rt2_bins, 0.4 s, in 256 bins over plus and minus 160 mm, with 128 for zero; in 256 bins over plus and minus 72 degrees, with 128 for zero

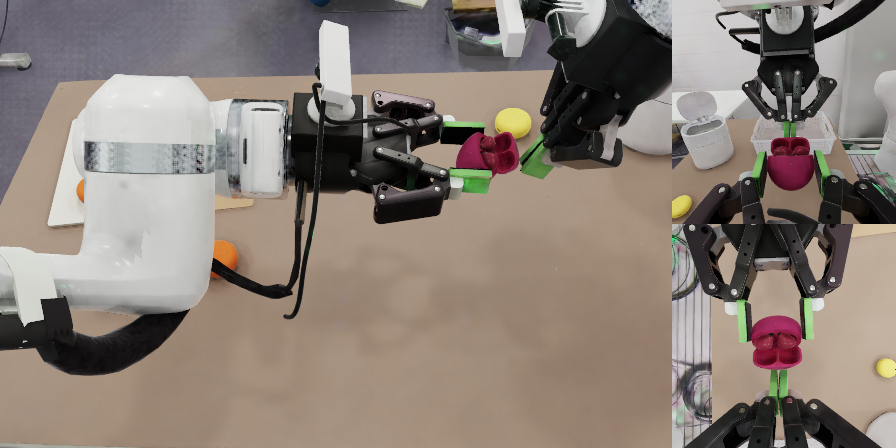R 414 -101 238, -1 41 -91, 100 3 1, 4. L 412 -47 247, 5 -99 -11, -100 -5 0, 49. Camera -12 18 694, 61 10 -78, 7 -99 -8

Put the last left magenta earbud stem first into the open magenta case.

0 127 131 127 135 129 128 197 128 128 128 131 128 128 226
